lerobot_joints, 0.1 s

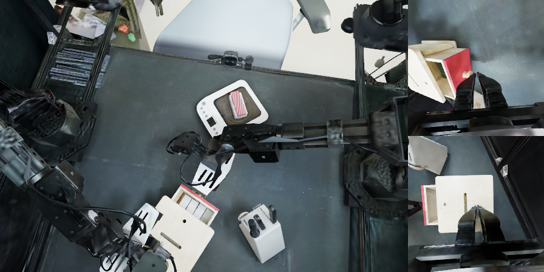R joints -40 5 22 14 33 -23, 269 -96 121, 21 46 -86, 91 -42 0, 0. L joints 4 26 2 23 54 14, 107 -5 54, 33 -14 -93, -85 38 -36, 0. Camera 178 -6 745, -29 -4 -96, -16 99 0
{"right_j1.pos": -40.4, "right_j2.pos": 5.5, "right_j3.pos": 21.7, "right_j4.pos": 13.6, "right_j5.pos": 33.4, "right_j6.pos": -23.1, "right_grip.pos": 0, "left_j1.pos": 4.0, "left_j2.pos": 26.5, "left_j3.pos": 2.1, "left_j4.pos": 23.5, "left_j5.pos": 53.9, "left_j6.pos": 14.3, "left_grip.pos": 0}

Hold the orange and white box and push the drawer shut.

{"right_j1.pos": -40.5, "right_j2.pos": 6.0, "right_j3.pos": 21.8, "right_j4.pos": 13.1, "right_j5.pos": 33.8, "right_j6.pos": -22.6, "right_grip.pos": 0, "left_j1.pos": 6.6, "left_j2.pos": 28.1, "left_j3.pos": -1.1, "left_j4.pos": 22.9, "left_j5.pos": 54.3, "left_j6.pos": 16.9, "left_grip.pos": 0}
